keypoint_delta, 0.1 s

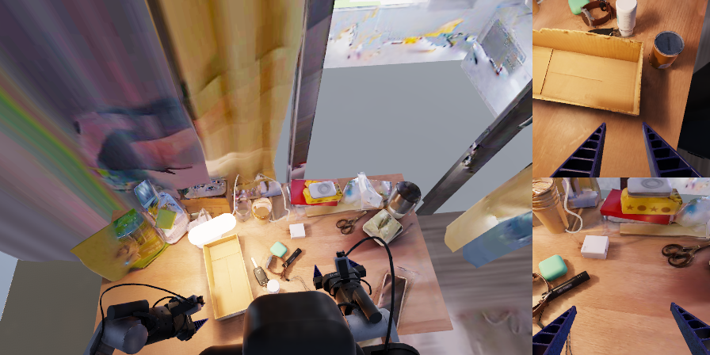R 198 1125 303, -20 59 78, 97 1 25, 103. L -214 1102 144, 59 76 28, 42 1 -91, 41. Camera 1235, -2 87 49, 100 2 0

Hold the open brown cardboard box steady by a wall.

L506511499499500493509501487
